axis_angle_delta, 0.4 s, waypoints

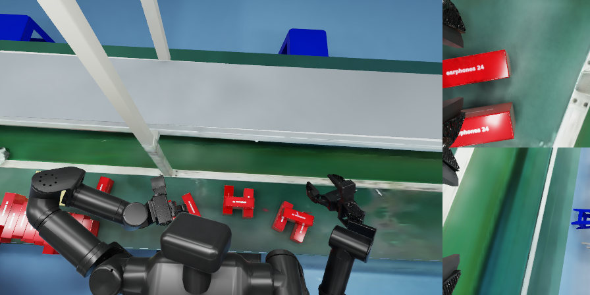R 382 -439 159, 77 31 -56, 37 -93 0, 82. L 212 153 85, 7 2 -100, 34 -94 1, 64. Camera 71 -46 1277, 35 1 -94, 5 -100 1

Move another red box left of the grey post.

left position: -0.3 0.2 -4.4; rotation: 0.94 -0.35 0.00 1.2; gripper: 6.1
